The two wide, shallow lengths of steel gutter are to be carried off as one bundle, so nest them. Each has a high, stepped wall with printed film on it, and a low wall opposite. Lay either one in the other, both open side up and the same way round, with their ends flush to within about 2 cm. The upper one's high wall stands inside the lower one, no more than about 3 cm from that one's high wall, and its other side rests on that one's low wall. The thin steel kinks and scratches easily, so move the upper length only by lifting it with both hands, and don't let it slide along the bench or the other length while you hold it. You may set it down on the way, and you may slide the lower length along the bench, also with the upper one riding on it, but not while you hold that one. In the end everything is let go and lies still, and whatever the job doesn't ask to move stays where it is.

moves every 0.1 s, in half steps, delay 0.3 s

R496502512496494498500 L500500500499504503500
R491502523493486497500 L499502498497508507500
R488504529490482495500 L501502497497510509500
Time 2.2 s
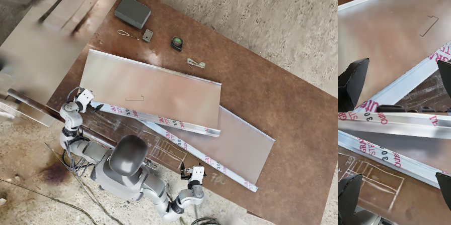C574 R578798255503560580600506493082e552793199 L464800332562559552567496426082e434798279

R486506530490482495500 L501504497497510509500
R489506524492486498500e521474496 L501502497497508507500
R489506524492486498495e521470496 L501502497495510508495e480474494
R484504527492482498495 L501502497495510508495e478470495
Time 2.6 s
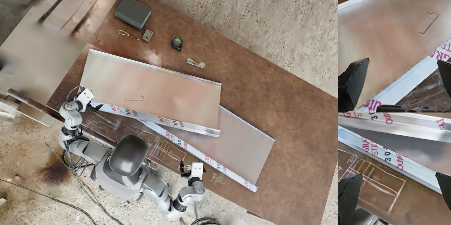C574 R577799260498564577600502501082e555790200 L464801332561562549564498423082e432796279

R485504531492480495500 L502500496497512507500
R485504531491480497500 L502498499499510506500
R489504524493486497500 L500498500500508507500
R488504522493486497500 L500500500498508508500
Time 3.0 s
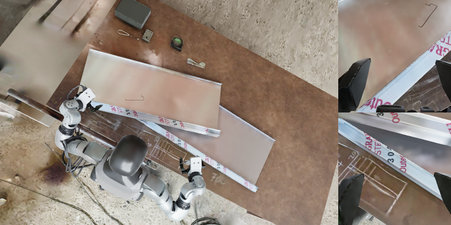C574 R575799264492568573599500511078e560787201 L464801331561566543559499419078e430792279

R487506525491484497500 L501502497495510508500
R486504530490482495500e529468519 L498502497495510510500e484468498
R485506529490482495500e527468520 L498502497497512509500e484468498
R487504520494486499500 L502498499499508506500
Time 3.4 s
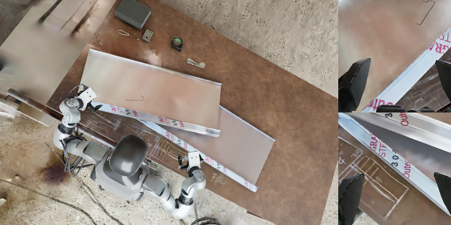C574 R573800269487572568598498521078e564784204 L463802331559570540555501416078e428789279

R488502522494486499494 L501494502499508503494
R487502525492484495494 L500498500497508507494
R486502530491482494500 L499500498497510509500
R484506530490482495500 L501502497497512509500
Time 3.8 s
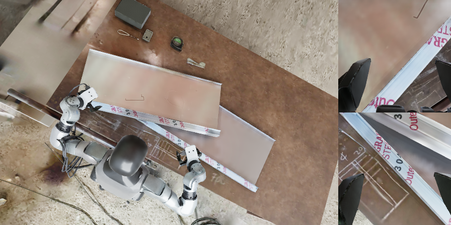C574 R571801272483575564596497529076e568780208 L463802331558573536551501414075e427786280

R489506519493488497500 L499500498497508507500
R489506519492486495500 L497500499497508507500e493474500
R488504522492484495500 L497500499498508508500e493470500
R485500529491482494500 L500498500498512508500
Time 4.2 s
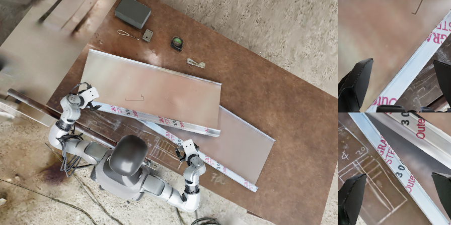C574 R569802277480579557592495539073e572776213 L463802331557577531545502411072e426783281

R484506527490482495500 L502494503500512507500
R490506518492488495500 L501496502499508506500
R491508515492488495494 L499498498497508507494
R489504519491486494494 L499500498497508507494
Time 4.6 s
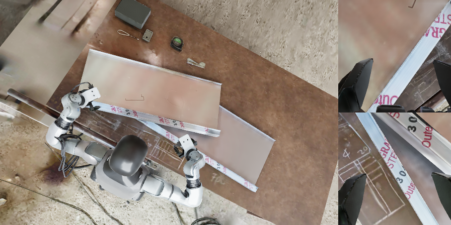C574 R566802282476583551586494550073e574773219 L463803331553581525539503408072e425779281

R487500528492482491500 L499500498497510509500
R486506526487482492500 L497500499497512509500
R490508525489484490500 L497500499495512510500e499468506
R489508526489484490500 L497500499496512512500e499466506
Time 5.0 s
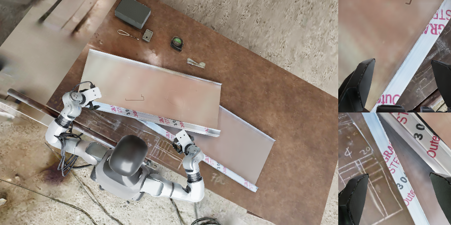C574 R563803286474586544580494559068e576770226 L463803330551583520533502406067e425775283

R490508525489484490500 L500498500497512509500
R489506526490484488500 L502494503500512507500
R489506526490484488494 L501496502498512508494
R489504526490482488494 L500498500497512509494
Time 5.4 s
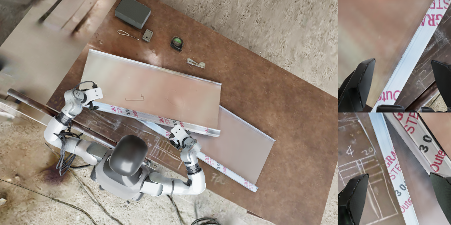C574 R560804290473589536574495567068e577768233 L463804329546588514527502404067e425771284

R490502528491484489500 L498498501497512509500
R490500528492484488500 L497500499497510509500
R488500529492484488500 L497500499497512509500
R488498529491482487500 L498500501498512511500e507470507
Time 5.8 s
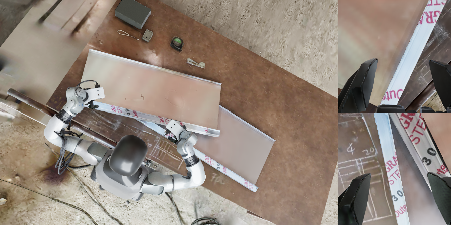C574 R556806294475594525564496577062e576766243 L463804329542590509518501402062e426768286

R486498530491482487500 L498498501498512511500e508468509
R488498529494484487500 L502494503498512508500
R485496529494484487494e481470541 L507488507500512504494
R485494531494484487494e478464540 L503494505498512508494
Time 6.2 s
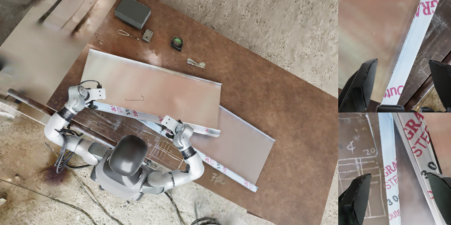C574 R553807298479596516555499584062e573764251 L462805328534594502511498401062e428764287

R480496527491482489500 L500498500497512509500
R479502523490484492500 L500498500497512509500
R480498525492484491500 L500498500497512509500
R482492528492484488500 L498498501497512509500
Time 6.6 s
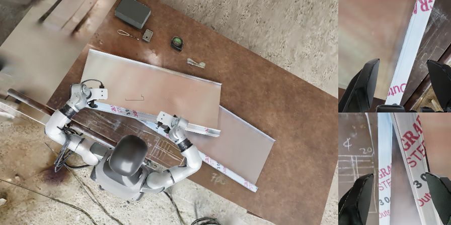C574 R550807302484598509547499589057e570761257 L462805329530596499504498400056e429761289

R484490530496484486500e466470536 L498498501497510509500
R487490528497486488500e466468532 L499498503498510508500
R487492520496490493500 L499498503499508506500
R486496519497492495493 L499498503499508506493
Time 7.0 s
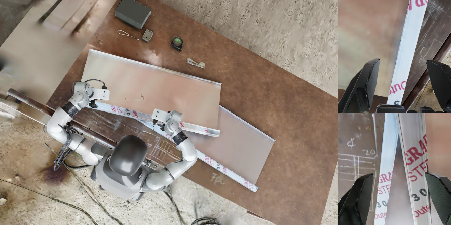C574 R546808306491600500536504593057e565759265 L462805328522597494496494400056e431758290

R486490519498492494493 L499498503499506506493
R486488519498490494500 L499496503499506506500
R487486520498490494500e470474520 L499498503498506504500
R490486521500492493500e470472517 L501496502498506504500
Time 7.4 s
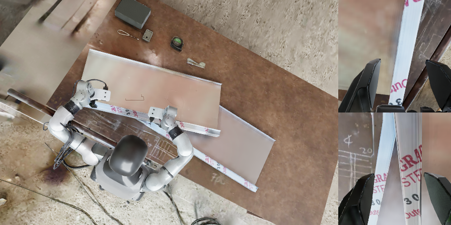C574 R543810307493600494531508595051e560756269 L462805328518598491491493401050e433756292

R489488517500494496500 L501496502498504504500
R490492514498496497500 L501496502499504503500
R491488515500496496500 L502496503
R491486515502496496500 L502496503501504502500
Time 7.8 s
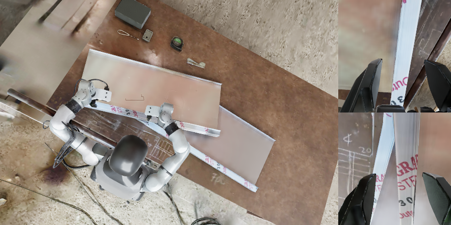C574 R542810309498600491526509596051e556755272 L461806328514598489488491401050e434755292

R495484515504496495500 L502496503
R495484515502496496500e480476506 L500496504499502503500
R494484516502496496500e476474506 L499496503
R492488513502496499500 L500496504498502501500
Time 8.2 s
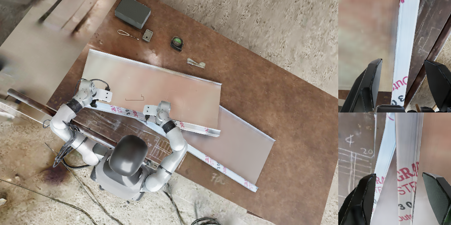C574 R541810310500599488524511596051e553754273 L462806328512599488486490402050e435754293

R493490512501498497500 L501498502500502500500
R493486514502496496500 L501498502500502500500
R494484516 L503498501501504502500
R494484516502496496500
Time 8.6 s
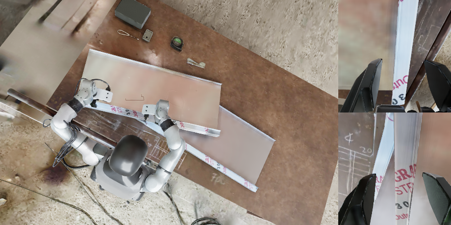C574 R539811310502599487521513597051e550753275 L461806328510599487484489402050e435754293

R494486516502496496500e474484507 L501498502499506503500
R494486516503496493500e473482506 L501498502498506504500
R497486514
R499488510
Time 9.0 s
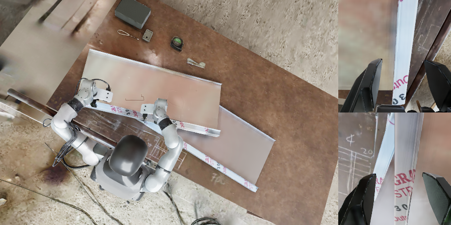C574 R538811311504599485519514597051e548753276 L461806328510599487483489402050e436754294

R500484512
R499484510
R499484510
R500488507
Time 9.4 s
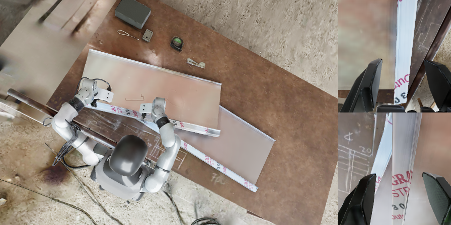C574 R538811312505599485519514597051e545752276 L461805328508599486482488402050e436753294

R502494506
R502496503
hold
hold
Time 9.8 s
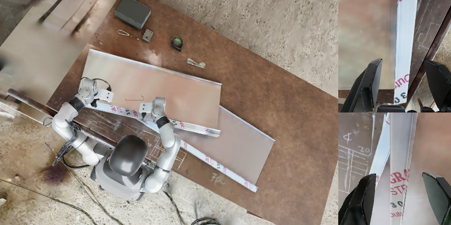C574 R538809313505599486519512597051e545751276 L461805328508599486481488403050e437753294

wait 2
Le499500498
L497500499e499500498
L496498500503498501500e496500498
L494496502e495500496
L490498499501496502500e495500496
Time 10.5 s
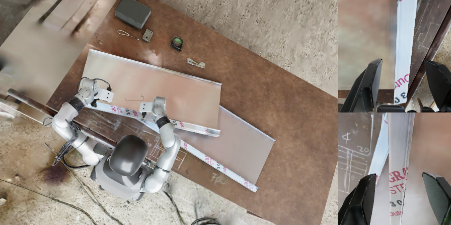C574 R538809313505599487519512597051e545751276 L461805328508599486482488402050e436753294

L486500500501496502500e495500496
L484500501502494503500e494500494
L481502500500494504500e494502494
L480504499500494504500e494502494
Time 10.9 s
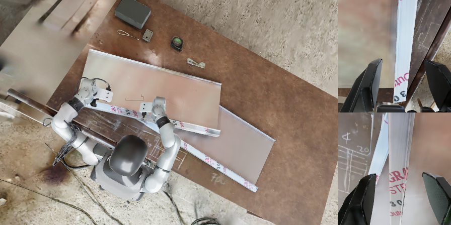C574 R538809313505599487519512597051e545751276 L461804328509599488483489402050e436753293

L481502500502494503500e491504494
L482504498499494503500e491504494
L480510494496494505500e492504495
L483506496499494503500e492506495
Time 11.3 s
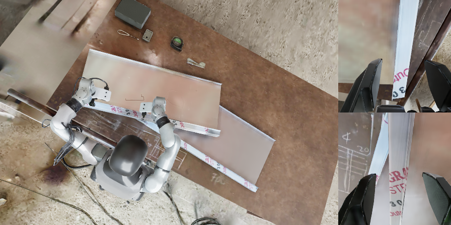C574 R538809313505599487519512597051e545751276 L459803329510599490486492401050e435753292

L486506497498494501500e492506495
L486514493495496503500e496506498
L483518489492496505500e497502499
L498506497e494508499
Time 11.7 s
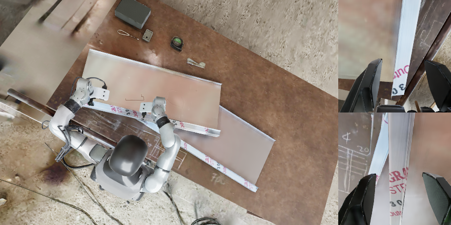C574 R538809313505599487519512597051e545751276 L458802330512599492489494401050e433754292

L502506499501498497500e496510500
L503508498499500498500e496510500
L502514492e496514505
L501516490492502503500e499512506
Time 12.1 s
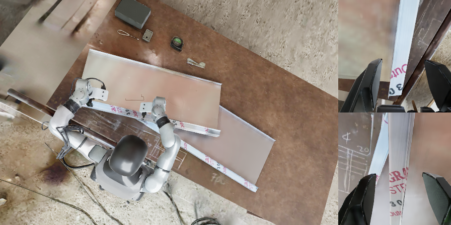C574 R538809313505599487519512597051e545751276 L457804329511599490490491401050e433755292

L505506497e502506506
L509506499498504501500e503506508
L504510495496504505500e504500507
L502512492494504506500e504498507
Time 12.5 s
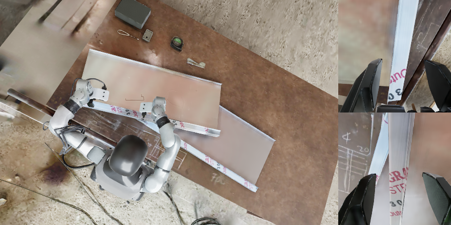C574 R538809313505599487519512597051e545751276 L459805328514598488489490401050e433757292

L502512492494506506500e504496507
L500512493494506506500e506496506
L503510493494506506500e507496507
L503508493497506507500e506494506
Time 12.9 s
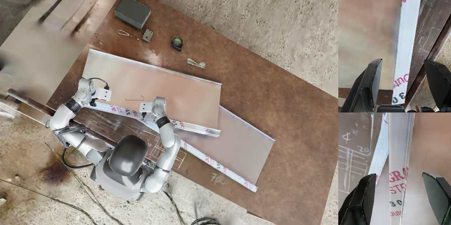C574 R538809313505599487519512597051e545751276 L461804328514598488486490401050e433758294

L501508494498506508500e506494506
L500508496498504508500e506494506
L499506498498504508500e506494506
L501504497497504507500e506494506
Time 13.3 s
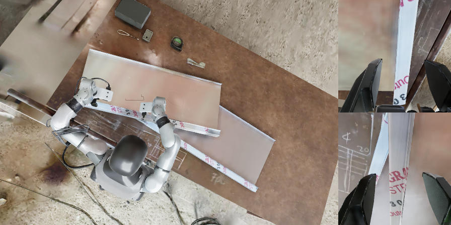C574 R538809313505599487519512597051e545751276 L463804328512598487483489402050e434757295

L501504497499504506500e505496504
L499506498499504506500e504496502
L499504498e502498503
Le501498502
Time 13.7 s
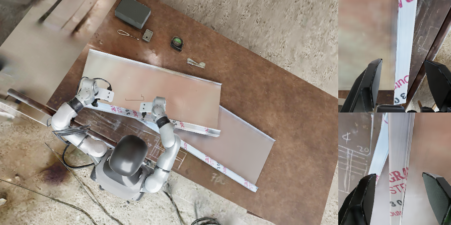C574 R538809313505599487519512597051e545751276 L463804328510599486482488402050e435757295

hold
hold
L502500503
L502498503
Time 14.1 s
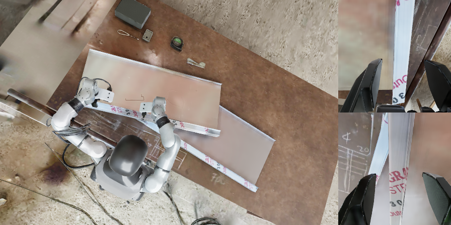C574 R538809313505599487519512597051e545751276 L462804327508599485482487403050e435756295

hold
hold
hold
hold
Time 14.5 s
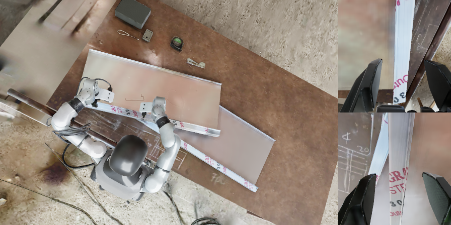C574 R538809313505599487519512597051e545751276 L463804328508599486481488403050e435756295

R499510498 L500512500
R496522498 L499524498
R497532495 L498534494
R497536495 L501536490
R497526495 L500526493
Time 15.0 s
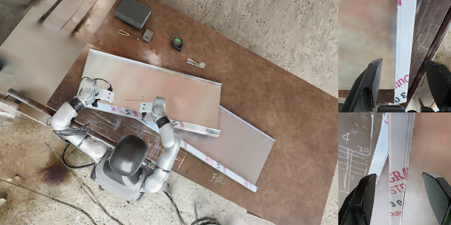C574 R538810313506599487519512598051e545752276 L462805328507599488481489402050e435756295

R495526496 L500526493
R497528495 L498530494
R496534493 L499534491
R496536493 L499534491
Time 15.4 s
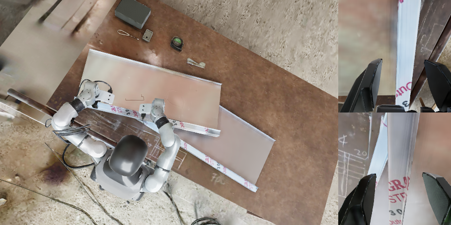C574 R538815313506599487519511598051e545754277 L462811328507599488481489403050e435757295

R497526495 L502526492
R497526495 L502526492
R497530495 L500530493
R497534495 L499534491
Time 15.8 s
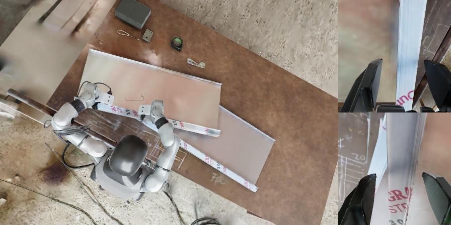C574 R537819312505599487518512598051e545757277 L462816327507599488481489402050e435758296

R498530497 L500530493
R498526497 L500524493
R500518496 L500516496
R501514497 L498510497
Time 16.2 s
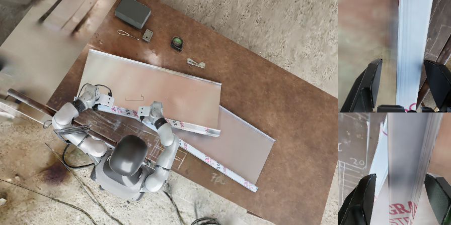C574 R536824311505599487519512598051e545759277 L462821326507599487480489403050e435758296

R501508497500500500460 L498506497499498498460
R501506497498500501460e496496500 L500504496499498498460
R499504498498500501463 L500504496497498499463
R500506496497500499473 L499502498499498498472
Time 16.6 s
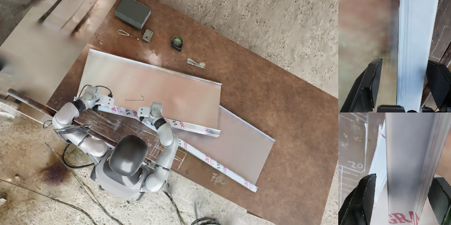C574 R536826311505599487519512597038e545760278 L462822326507599487480489403037e436759297

R501504497500498500473 L499502498499498498472
R501504497500498500473 L501502497499498498472
R498500501504498500490 L499498503506498498490
R501496509512500497490 L501494509512500497490
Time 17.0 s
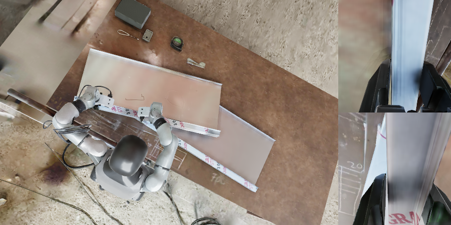C574 R536826311505599487519512597028e545759278 L462823326508599487480488403028e435759296

R503484508516500495490 L501486509517500496490
R500472504518500495490 L502478511520502494490
R500472504516500495490 L501476513520502494490
R503462515520500494490 L504472521524500494490
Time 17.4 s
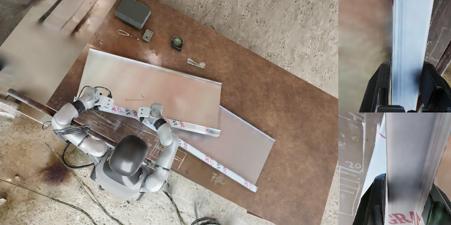C574 R537826311506599491519508598029e545758277 L462823325509599488481490402028e434758295

R504452524525500491490 L504468524528500491490
R504454524523500492490 L504470524524500494490
R502452525526500493490 L502470525526500493490
R502450522526500493490 L504468524527500494490
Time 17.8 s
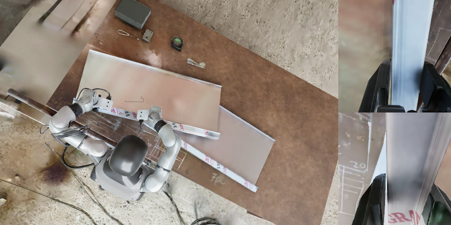C574 R536824308508600494519504598030e547755276 L461820323512599493480496402029e432757292

R501452523524500494490 L501470523526500495490
R502462525520500494490 L503478527521500496490
R499472524515500497490 L502486525516500499490
R499474524513500499490 L501488523514500500490
